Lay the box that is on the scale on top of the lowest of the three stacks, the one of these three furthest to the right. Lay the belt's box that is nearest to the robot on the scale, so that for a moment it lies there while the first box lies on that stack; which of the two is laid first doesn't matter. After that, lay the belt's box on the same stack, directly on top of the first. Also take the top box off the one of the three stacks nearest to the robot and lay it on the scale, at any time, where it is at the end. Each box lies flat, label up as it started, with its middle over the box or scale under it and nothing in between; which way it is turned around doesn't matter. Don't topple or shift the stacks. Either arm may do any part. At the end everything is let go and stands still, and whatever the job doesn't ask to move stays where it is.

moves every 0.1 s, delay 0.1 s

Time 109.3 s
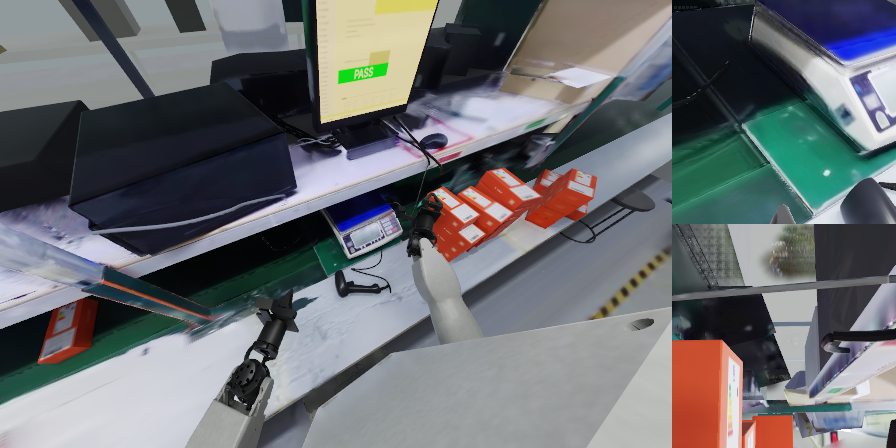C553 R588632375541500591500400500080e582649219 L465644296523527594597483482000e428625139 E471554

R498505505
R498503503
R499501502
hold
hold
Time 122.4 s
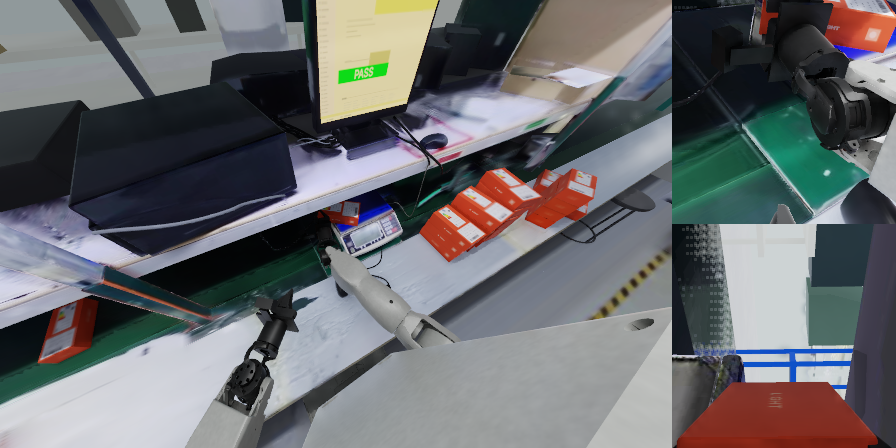C553 R480662386477500597500400500051e563650251 L465644296523527594597483482000e428625139 E471554

R502499502
R501499501500501500540
R501498501500501500540
R501500501499500500530
R501504500498500500509
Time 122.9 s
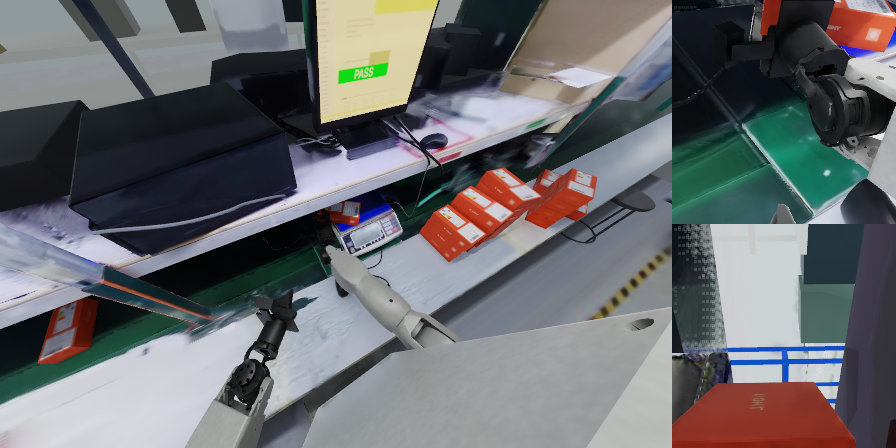C553 R481661387478498597500400498084e563650251 L465644296523527594597483482000e428625139 E471554

R501505500
R501505500
R501505499
R501505499
R501506499
R501506498
R502506496
R502504493
R503504490
R504504487498499500500e513500494
R505505485e515500493
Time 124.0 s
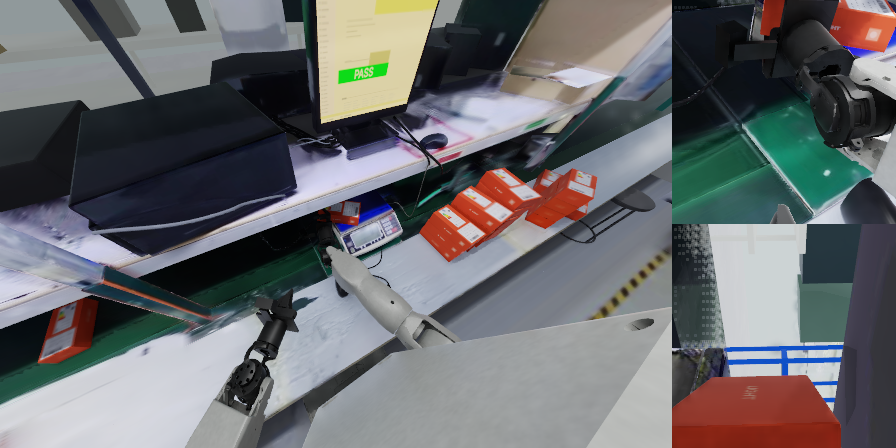C553 R482660385477498597501400498088e564651250 L465644296523527594597483482000e428625139 E471554

R506505484
R507506482498499500500
R506505478498498500500
R506505475498496500500
R507501471498495500500
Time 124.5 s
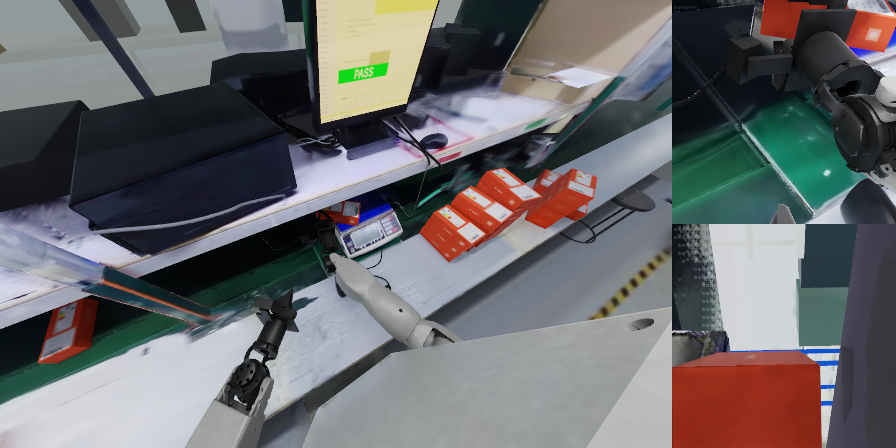C553 R484660377475497597501400497088e571651245 L465644296523527594597483482000e428625139 E471554

R508497468498495499500
R509490467498495499500
R508485466498495499500
R508482470499495500500
R507482474499496500500
